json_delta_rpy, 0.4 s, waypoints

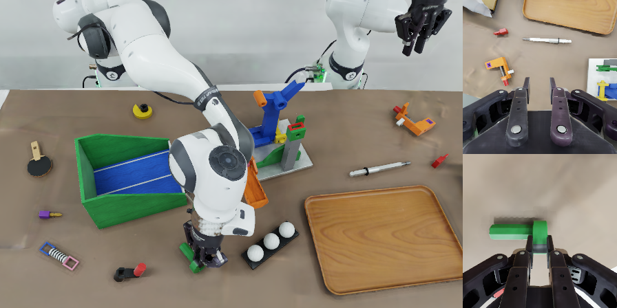R 733 -93 41, 17 -19 -97, 78 63 1, 18. L 331 420 341, 21 6 -98, 30 -95 1, 29. Camera 1030 -45 896, -58 3 -82, 2 100 2

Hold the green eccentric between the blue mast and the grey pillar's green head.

{"right": {"position": {"x": 0.1, "y": -0.5, "z": 10.4}, "rotation": {"roll": -0.3, "pitch": -0.1, "yaw": 0.0}, "grip": 0.00}, "left": {"position": {"x": 6.7, "y": -3.6, "z": -4.6}, "rotation": {"roll": 1.0, "pitch": 0.5, "yaw": -2.2}}}
